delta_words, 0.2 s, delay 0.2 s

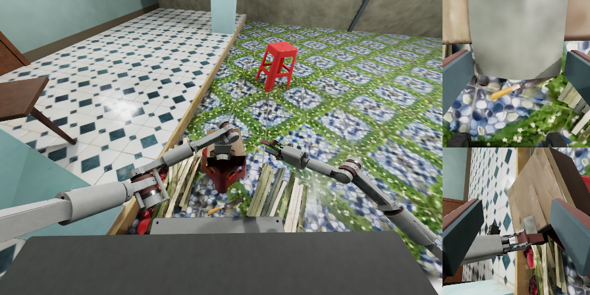R 221 562 451, -57 41 72, 49 87 -11, 55. L 20 728 483, 1 99 13, 100 -1 2, 72. Base. Camera 1095, 1 79 61, 100 -2 0

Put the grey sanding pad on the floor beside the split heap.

R right 0 tipaway 0 open 1 L right 0 tipaway 0 close 24 B500500500
